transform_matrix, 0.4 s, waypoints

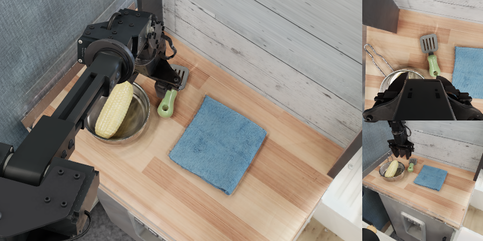R 332 127 74, 10 0 -99, 17 -99 1, 41. Camera 82 -121 766, 31 24 -92, 61 -79 0
matrix: 0.980 0.168 0.102 0.332 0.169 -0.986 0.005 0.127 0.101 0.012 -0.995 0.074; gripper: 0.041

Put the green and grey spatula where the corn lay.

matrix: 0.991 0.135 0.014 0.358 0.135 -0.991 0.003 0.110 0.014 -0.001 -1.000 0.035; gripper: 0.042
